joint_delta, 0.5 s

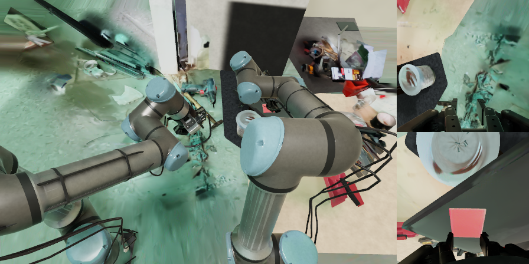R joints 90 -72 98 -116 -131 90, 581 -344 181, -1 -65 -76, 100 0 -1, 46. L joints 42 -96 122 -141 -94 -81, 427 0 210, 23 -36 -91, -48 77 -42, 34. Camera -117 1 966, 57 -1 -82, 2 -100 2

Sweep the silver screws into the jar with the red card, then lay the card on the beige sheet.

R543491522451490452460 L500500500500500500501
